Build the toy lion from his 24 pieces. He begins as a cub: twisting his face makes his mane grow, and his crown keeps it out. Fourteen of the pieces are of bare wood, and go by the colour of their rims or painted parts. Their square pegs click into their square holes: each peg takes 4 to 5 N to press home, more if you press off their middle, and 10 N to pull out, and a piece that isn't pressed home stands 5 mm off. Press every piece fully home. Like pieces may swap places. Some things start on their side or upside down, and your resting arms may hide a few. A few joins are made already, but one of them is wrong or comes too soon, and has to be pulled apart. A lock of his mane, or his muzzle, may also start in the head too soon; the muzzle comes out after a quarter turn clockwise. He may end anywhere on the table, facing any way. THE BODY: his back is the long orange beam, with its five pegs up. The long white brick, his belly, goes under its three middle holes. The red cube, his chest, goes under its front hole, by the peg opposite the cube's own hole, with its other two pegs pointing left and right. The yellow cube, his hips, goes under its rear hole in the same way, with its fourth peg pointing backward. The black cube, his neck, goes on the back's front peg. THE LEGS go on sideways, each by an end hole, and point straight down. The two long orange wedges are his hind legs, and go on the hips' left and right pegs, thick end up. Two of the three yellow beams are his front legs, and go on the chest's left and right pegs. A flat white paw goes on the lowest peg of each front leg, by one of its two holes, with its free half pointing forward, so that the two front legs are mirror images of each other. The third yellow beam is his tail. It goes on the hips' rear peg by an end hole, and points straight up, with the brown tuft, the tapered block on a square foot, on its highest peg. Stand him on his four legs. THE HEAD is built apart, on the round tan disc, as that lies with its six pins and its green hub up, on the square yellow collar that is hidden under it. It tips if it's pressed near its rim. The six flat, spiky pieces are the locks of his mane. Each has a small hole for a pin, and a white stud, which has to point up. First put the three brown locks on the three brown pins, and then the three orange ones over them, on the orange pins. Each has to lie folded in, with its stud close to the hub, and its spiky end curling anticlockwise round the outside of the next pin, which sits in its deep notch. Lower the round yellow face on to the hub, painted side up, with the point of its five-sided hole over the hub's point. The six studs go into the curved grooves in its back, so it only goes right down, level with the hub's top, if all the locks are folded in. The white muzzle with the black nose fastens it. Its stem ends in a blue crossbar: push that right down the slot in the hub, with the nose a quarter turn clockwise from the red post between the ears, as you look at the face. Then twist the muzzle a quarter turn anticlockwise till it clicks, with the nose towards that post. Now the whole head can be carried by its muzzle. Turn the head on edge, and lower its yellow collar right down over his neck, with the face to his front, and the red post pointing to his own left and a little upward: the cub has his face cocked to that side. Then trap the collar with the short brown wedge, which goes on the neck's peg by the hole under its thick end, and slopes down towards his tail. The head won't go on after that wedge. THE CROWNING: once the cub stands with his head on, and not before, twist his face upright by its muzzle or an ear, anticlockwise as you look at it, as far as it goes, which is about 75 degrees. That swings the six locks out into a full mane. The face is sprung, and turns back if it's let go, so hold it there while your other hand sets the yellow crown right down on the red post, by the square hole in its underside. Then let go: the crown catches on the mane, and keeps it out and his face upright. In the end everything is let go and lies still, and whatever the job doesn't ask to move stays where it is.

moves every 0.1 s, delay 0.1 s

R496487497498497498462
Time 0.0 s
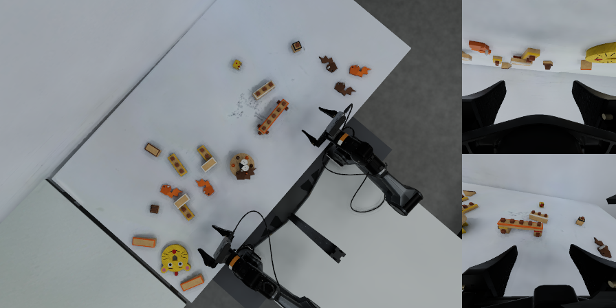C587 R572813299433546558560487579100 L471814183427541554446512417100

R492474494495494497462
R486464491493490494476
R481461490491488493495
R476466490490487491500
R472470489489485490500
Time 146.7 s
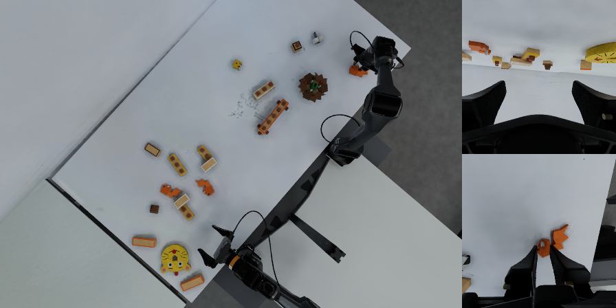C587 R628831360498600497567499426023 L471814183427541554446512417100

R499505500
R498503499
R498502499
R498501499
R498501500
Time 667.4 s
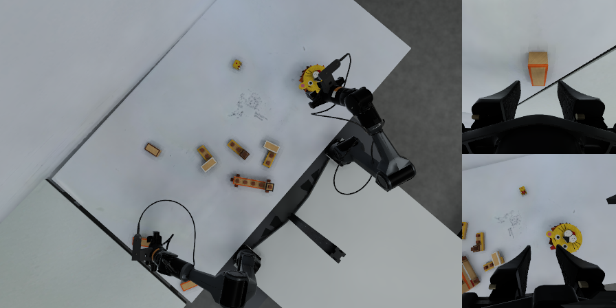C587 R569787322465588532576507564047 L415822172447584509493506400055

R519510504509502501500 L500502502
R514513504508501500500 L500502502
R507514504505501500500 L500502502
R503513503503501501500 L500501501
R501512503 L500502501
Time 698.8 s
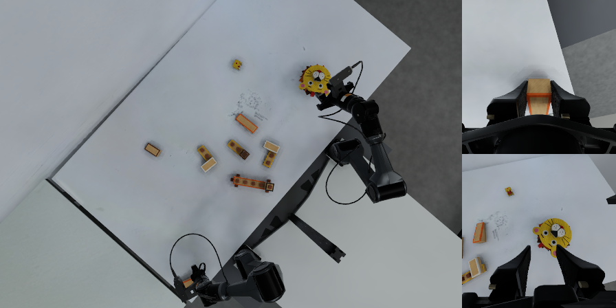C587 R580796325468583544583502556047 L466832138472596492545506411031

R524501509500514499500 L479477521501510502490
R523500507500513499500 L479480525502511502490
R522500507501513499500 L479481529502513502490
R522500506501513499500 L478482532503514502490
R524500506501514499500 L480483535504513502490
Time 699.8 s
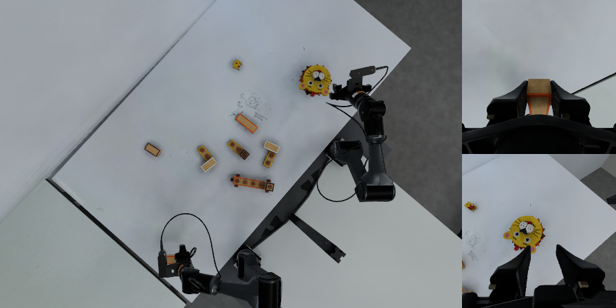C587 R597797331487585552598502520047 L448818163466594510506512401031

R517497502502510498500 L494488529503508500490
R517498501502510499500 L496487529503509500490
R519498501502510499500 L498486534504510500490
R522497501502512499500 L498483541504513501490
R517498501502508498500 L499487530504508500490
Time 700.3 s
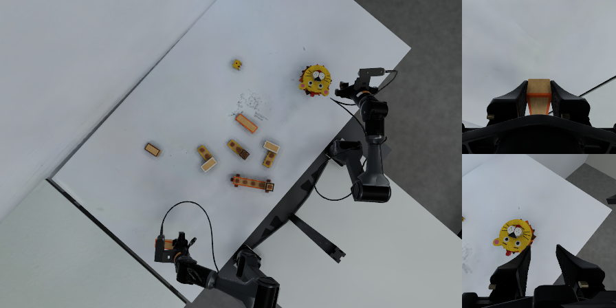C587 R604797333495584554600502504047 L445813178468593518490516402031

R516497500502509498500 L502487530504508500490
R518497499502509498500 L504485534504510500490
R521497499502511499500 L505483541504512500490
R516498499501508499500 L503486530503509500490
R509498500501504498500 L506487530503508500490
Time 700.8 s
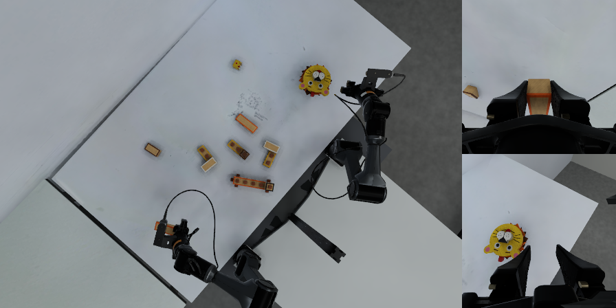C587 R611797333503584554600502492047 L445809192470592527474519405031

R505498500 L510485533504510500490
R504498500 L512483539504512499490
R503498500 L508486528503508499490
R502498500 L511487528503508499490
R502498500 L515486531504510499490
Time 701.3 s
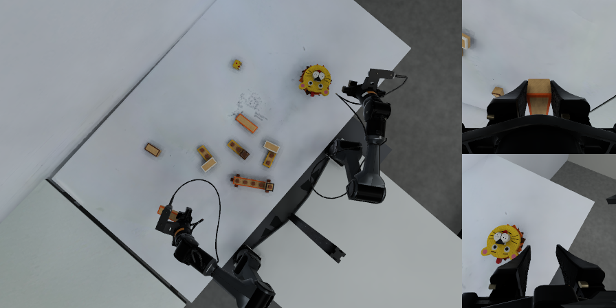C587 R612797333504584554599502489047 L448805205474591534462522410031

R503498500 L518483537504512499490
R503498500 L513486527503508499490
R502498500 L515486526503508499490
R502498500 L519485528504510499490
R502498500 L523483534504512499490
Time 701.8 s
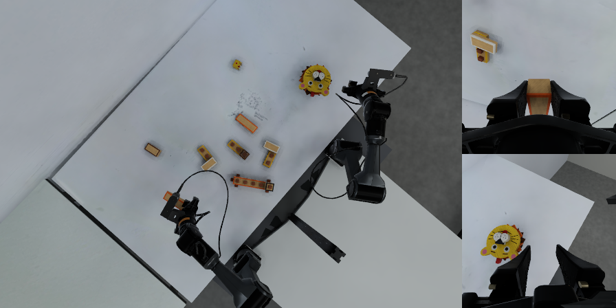C587 R612797333505584554599502489047 L455801218480589540449526418031

R502498500 L517486525503509499490
R502498500 L518487525503509499490
R502498500 L521487527503510499490
R502498500 L525485532503512499490
R502498500 L524488536501513499490
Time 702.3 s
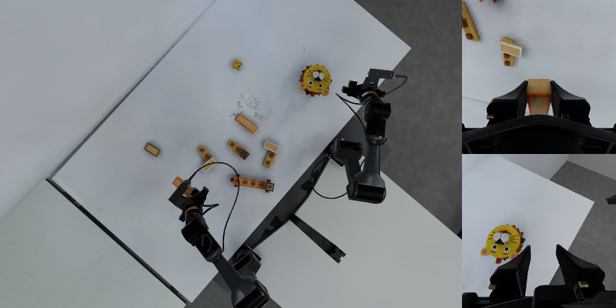C587 R612797333505584554599502489047 L463797231487588546436528428031

R502498500 L522491539499514500490
R502498500 L519495538499514500490
R502498500 L518498537498514501490
R502498500 L518500536497514502490
R502498500 L519501537497514503490
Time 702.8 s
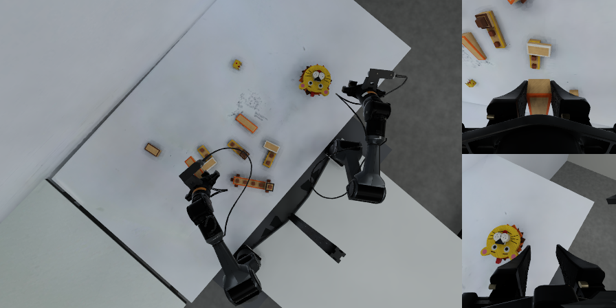C587 R612797333505584554599502489047 L471796246496589546426528439031

L512500524498510503490
L513501523498509503490
L516502525498510503490
L522504532498513503490
L515502522498509502490
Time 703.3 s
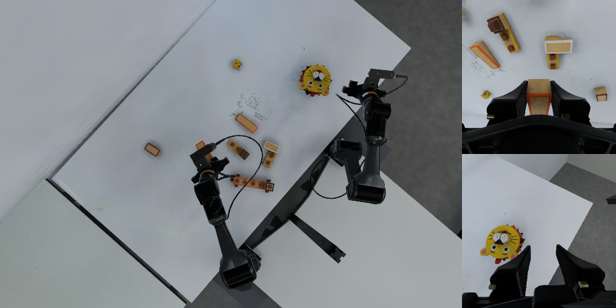C587 R613796333505583555599501489047 L478799259501590543417524450031

L517502520499509503490
L519503522498510503490
L525505528498512504490
L517502519499509503490
L519503518499509503490
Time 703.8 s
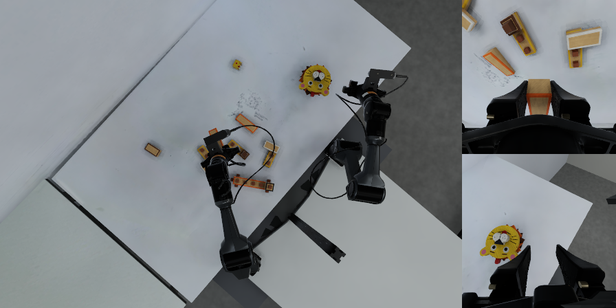C587 R613796333505583555599501489047 L487803270504592540410521462031

L522504519499510503490
L528506524499511503490
L520504516499509502490
L520504515499508503490
L523505516499509503490
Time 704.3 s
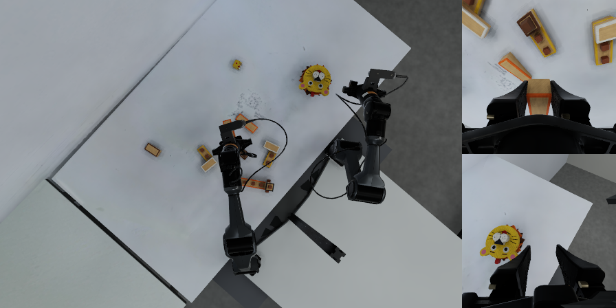C587 R613796333505583555599501489047 L498808279508593537406518473031

L530508520499511504490
L522505513499508503490
L523505511499508503490
L525505512500509503490
L531508516500510503490
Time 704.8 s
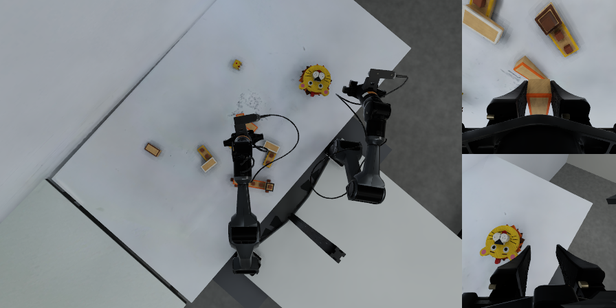C587 R613796333505583555599501489047 L508812285509594534403515483031

L522505511500508503490
L523505509499508503490
L526506509500509503490
L532509511500510504490
L524505507500508503490
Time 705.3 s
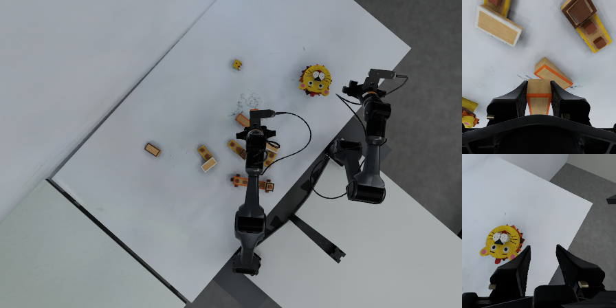C587 R613796333505583555599501489047 L520818291510594532401513494031

L524506506500508503490
L526506506500508503490
L533509508500510503490
L537512506500511504490
L534512503500510504490
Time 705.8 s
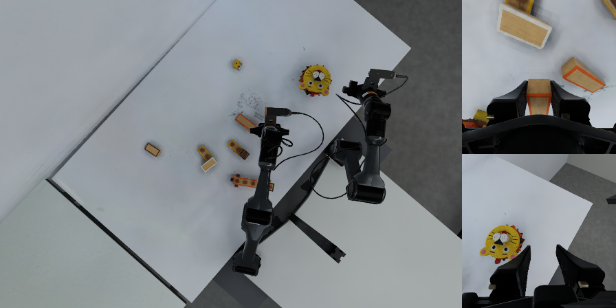C587 R613796333505583555599501489047 L534824294511595530401510505031

L528510502500508503490
L518504502500506502490
L511504502501504502490
L507504502501503502490
L506505502501503502490
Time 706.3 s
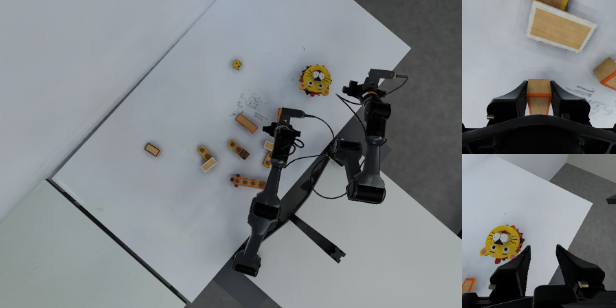C587 R613796333505583555599501489047 L545830294511596527401507514031

L506505503501503501490
L505503503502503501490
L502501504
L501500504
L499502503
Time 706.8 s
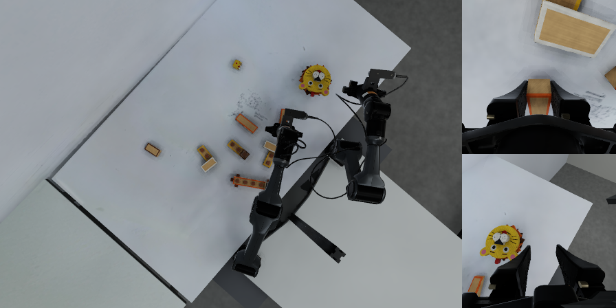C587 R613796333505583555599501489047 L547834294510596527402506516031

L499504503
L499501503
L499498502
L498496502
L498496502
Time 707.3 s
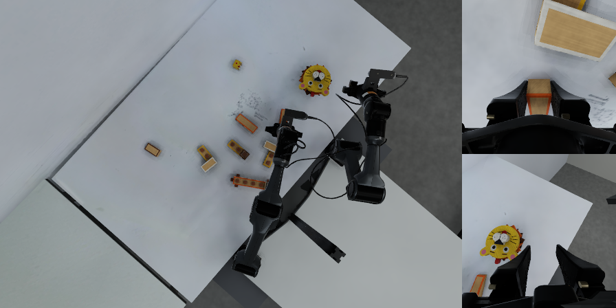C587 R613796333505583555599501489047 L547836295510596527402506517031

L498496502
L498496502
L498496502
L498496502
L498496502
L498496502
L498496502
L498496501
L499496501
L499497501
L498496501
L498496501
L498496501
L498496501
L499496501
L499497501
L499497501
L499497501
L499497501
L499497501
L499497501
R497499515502498499500 L499497501500499500526
R494498530504495497500 L499497501500499500526
R493496531505495497500 L499497501500499500521
R490496535505495497500 L499486500501499499500
R486497538506494497500 L498475499502499498500
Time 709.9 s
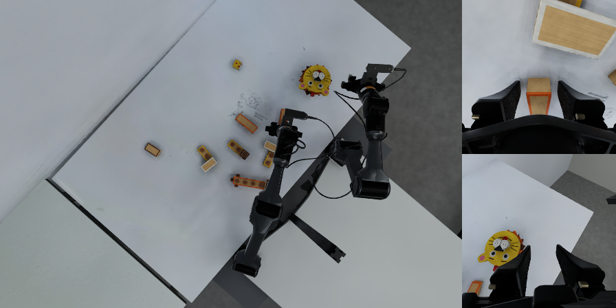C587 R611796339506581559600497494047 L547836295510595528402505518055

R484497540506493497500 L498468498502499498500
R479498540507492497500 L498467497505499498500
R475499539507491497500 L498469497507499497500
R473498538508491498500 L499471497509500497500
R470499536507490499500 L498476497509497496500
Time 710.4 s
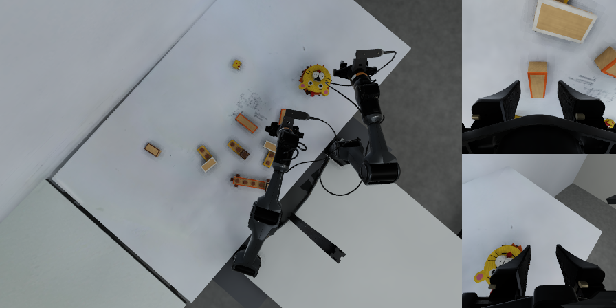C587 R604797354503576565600492505047 L547823295512593535402506518055

R466501534507490500500 L496479495507495495500
R465501532506490500500 L494481495506493495500
R463502529506489501500 L492486491502490495500
R461503526506489501500 L489491489499487494500
R459503524506489501500 L487495487497486494500
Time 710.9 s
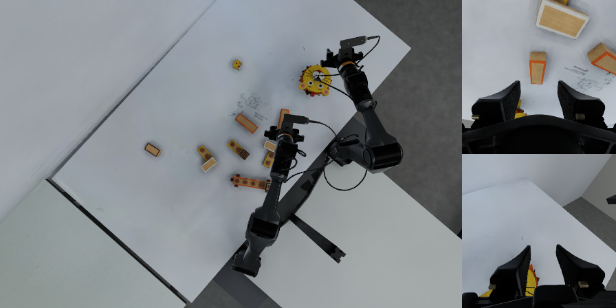C587 R591799366494571570598490519047 L545815292515589543401510512055

R457504521506489501500 L486496486496485494500
R456504519506489502500 L486496485495484494500
R456505517505488503500 L486496485495484494500
R455506514505488503500 L486497483494484494500
R454506512504488503500 L485499481493484494500
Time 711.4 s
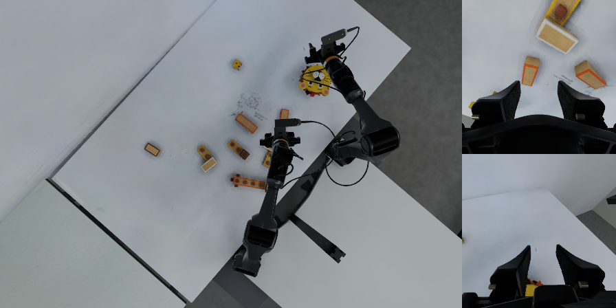C587 R574802373481566573593489534047 L540813285512590542402517493055

R454506509504488503500 L486499481493484495500
R453507506504488503500 L487499480493483495500
R452508504504488504500 L487499479493483494500
R453508503503488504500 L487499480493483495500
R453508500503488504500 L486500480493483495500
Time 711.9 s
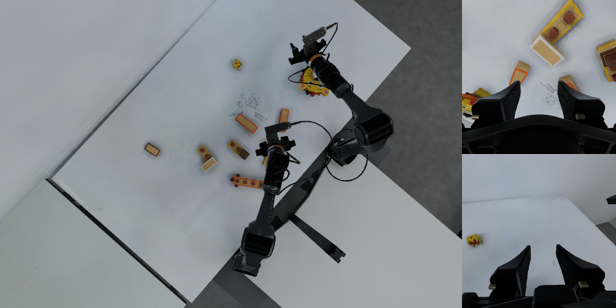C587 R556806374467562571587490549047 L535812277509592539406521472055

R453509497502488504500 L487500479493483495500
R454509496502488505500 L488500478493484495500
R454509493501488505500 L488500478493484495500
R454509491501488505500 L488500478493483495500
R455509489501488505500 L489500478493483495500
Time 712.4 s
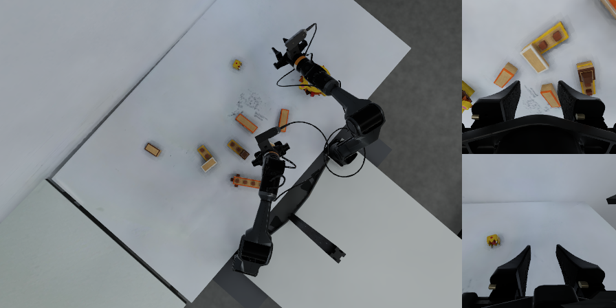C587 R539810372452558566577492563047 L531811269506594535415523452055

R455511487500488505500 L490500477493483495500
R455511485500488505500 L490501476493483495500
R457511484500488505500 L490501477493483495500
R458511482499488505500 L490501476493482495500
R459511480499488505500 L490501476493482495500
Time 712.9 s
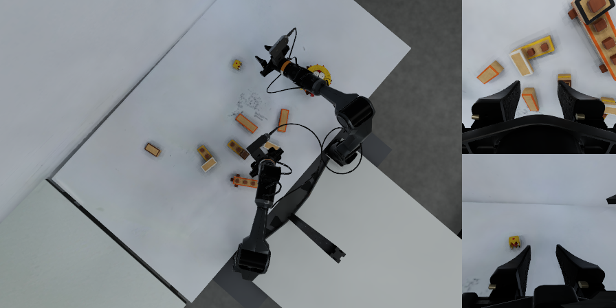C587 R522816365439555557566496575047 L527810260504595530429524434055

R460511480499488505500 L491501476493483496500
R461515481499489505500 L490502473493481496500
R461518482499490505500 L489502470492479496500
R471514488499493504500 L491502477493483496500
R482506494499496503500 L491502475493482496500
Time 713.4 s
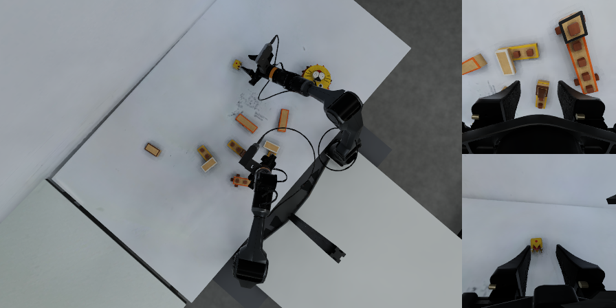C587 R508822357428553545553500585047 L524809250501597525447522418055

R491500499 L490503471493480496500
R494498500 L489504466492477496500
R496499500 L489505465491476496500
R496499500 L491512470490479497500
R496499500 L494518476490483498500
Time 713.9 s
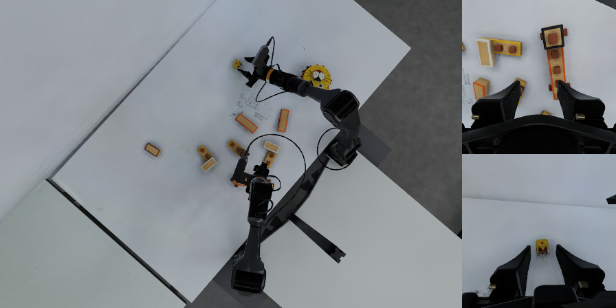C587 R506823356426552544552501586047 L520810239499598519471518406055

R497500500 L496518483491488499500
R497500501 L498517489493492499500
R497500501 L499516493494495499500
R496500500 L499517495494496500500
R496500500 L500517496494497500500
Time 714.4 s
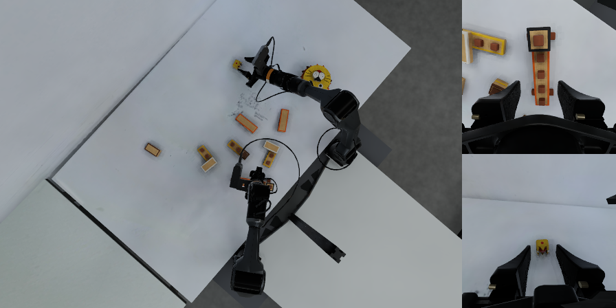C587 R506823356426552544552501586047 L519814233497599512482511402055

R496499500 L500515497495497500500
R497499501 L500515497495497500500
R497499501 L500514497495497500500
R497500500 L500514497495498500500
R496500500 L499511497496498500500
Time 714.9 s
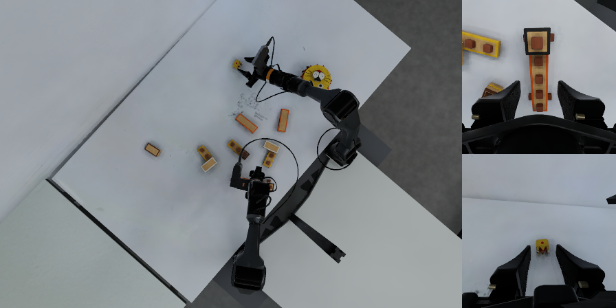C587 R506823356426552543551501586047 L519818233496600508483507402055

R496499500 L499508497497498499500
R497499501 L499506497497498499500
R497499501 L500505497497498499500
R497500501 L500505497497498500500
R496499500 L500505497497498500500
R496499500 L500505497497498500500
R496499500 L500505497497498499500
R497500501 L500505497497499499500
R497499501 L500505497497499500500
R497499501 L500505497497499500500
R496500500 L500505497497498500500
R496499500 L501505497497499499500
R497499501 L501505497497499499500
R497500501 L501505497497499499500
R497500501 L500505497497498500500
R496499500 L500505497497498500500
R496499500 L500504498497499500500
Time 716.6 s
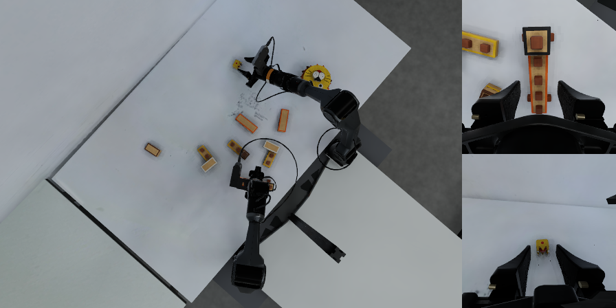C587 R506823356426552543551501586047 L519819233496600507484506402056

R497499501 L500504498
R497499501 L500503498
R497499501 L500503498
R496499500 L500502499
R496499500 L500502499
R497500500 L500502498
R497499501 L500502499
R493506504500498501500 L500502499
R489512506500497501500 L500502499
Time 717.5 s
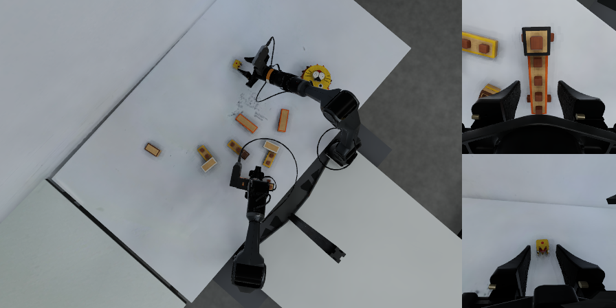C587 R505824356426552543551501586047 L519820233496600506484506402056

R487515507499496501500 L500502499
R490513507499497500500 L500502499
R491509505 L500502499
R492507504
R493504503
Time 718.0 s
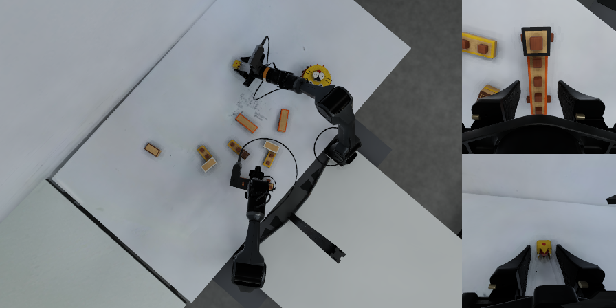C587 R502829357425552540547501588047 L519820233496600506484505401056

R493504502
R493505502
R494504503
R494504503
R493504503
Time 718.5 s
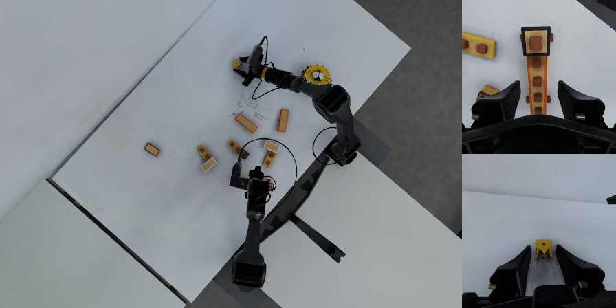C587 R501831358425553539547501588047 L519821232496600505484505401056

R494502503
R495501502
R495499501
R495499501
R496499501
R496499500
R496499500
R496499500
R496499500
R496499500
R496499500
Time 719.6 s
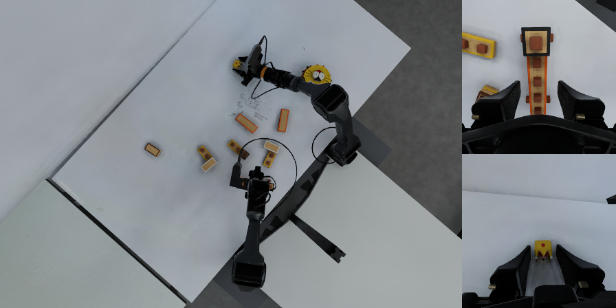C587 R500832359425553540547501588047 L519820232496600505484504401056

R497499500
hold
hold
hold
R500500500500500501460
R500500500501500501460
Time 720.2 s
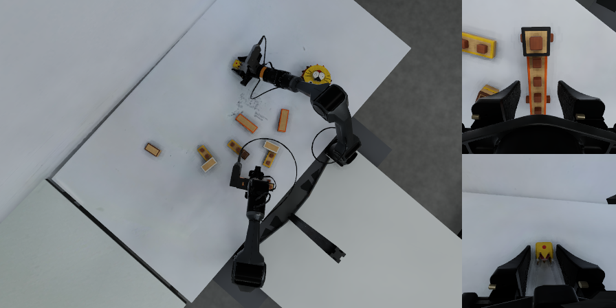C587 R499832359424552540547501588040 L519820232496600505484504401056

R500500500500500500467
R501501500500500500471
R501501500500500500471
R501501500500500500471
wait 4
R502486501
R504471502500500499490
R507466506503501496490
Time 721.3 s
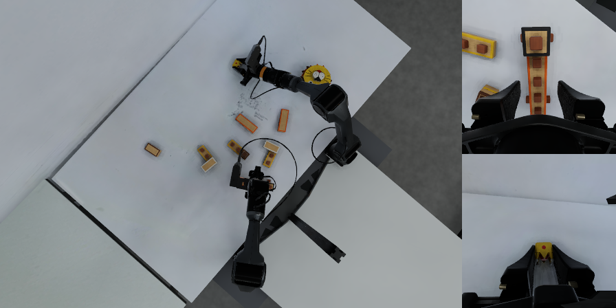C587 R499831359424551540547501588030 L519820232496600505484504401056

R508465510506501493490
R513478518510502488490
R517489523513503485490
R521499526514502482490
R523502527515502481490
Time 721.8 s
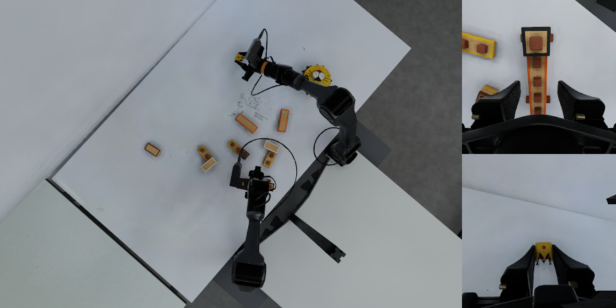C587 R502823363431556545546486588030 L519820232496600505484504401056

R524502527514502480490
R524502525513501479490
R525502524512501479490
R526502524511500479490
R527503522511499478490
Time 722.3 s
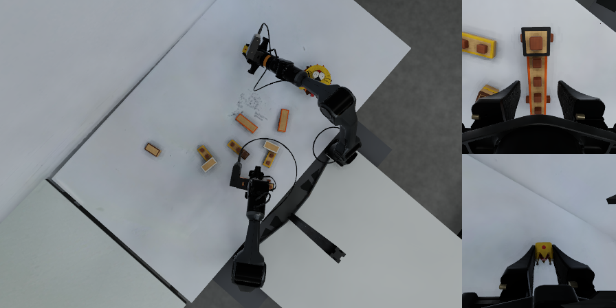C587 R511825373446563556539460583030 L519820232496600505484504401056

R528503521510499477490
R529504520509499476490
R530504519508498476490
R530503517506498476490
R531503515505498476490
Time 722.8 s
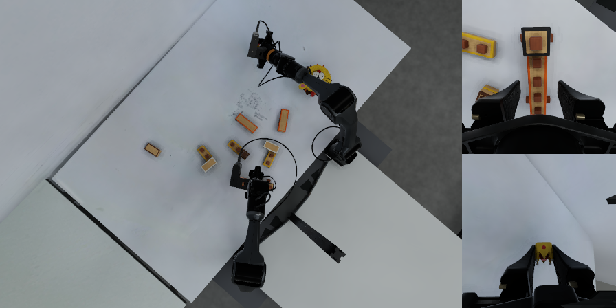C587 R521827380463568563519439577030 L519820232496600505484504401056

R531503514503498476490
R531503512502498477490
R532502511501497477490
R533502509501497477490
R533502507499496477490
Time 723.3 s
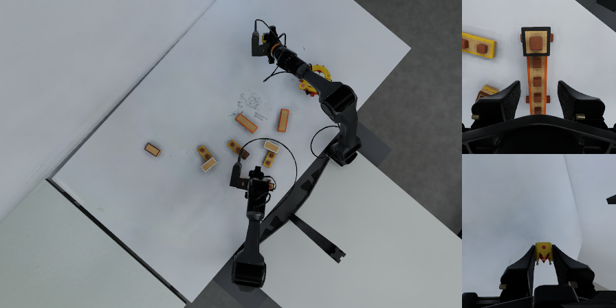C587 R533829385482574565494433574030 L519820232496600505484504401056

R533501506498496477490
R532500504497495476490
R532500502496495477490
R532500500495495477490
R533500499494494478490
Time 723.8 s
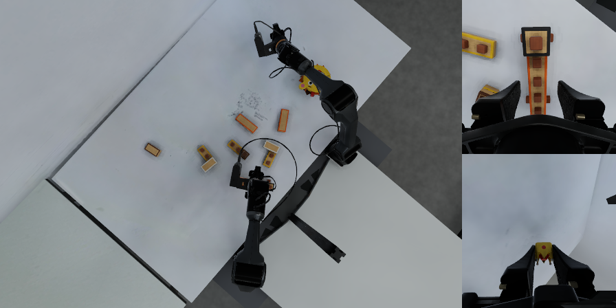C587 R545829386499578562467441574030 L519820232496600505484504401056

R533500497492494478490
R532499496491494478490
R531498494490493479490
R531498492489493480490
R530498491488493481490
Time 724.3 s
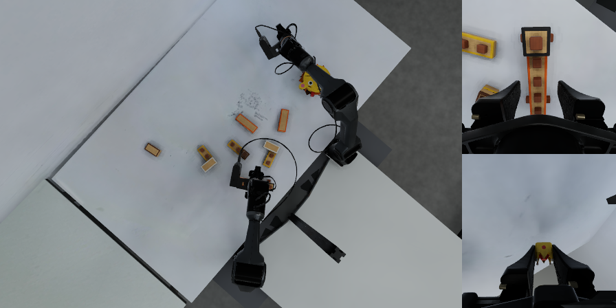C587 R556828385515582555444461573030 L519820232496600505484504401056

R530497490488492481490
R529497488487492482490
R528497487486492483490
R524502488487494486490
R520507489489496488490
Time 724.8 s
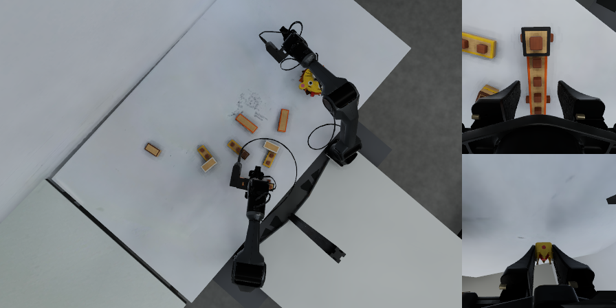C587 R566826381527585545428487568030 L519820232496600505484504401056

R515509491492497491490
R511510494495499495490
R509509496497500496490
R509510497498501497490
R508511497498502497490
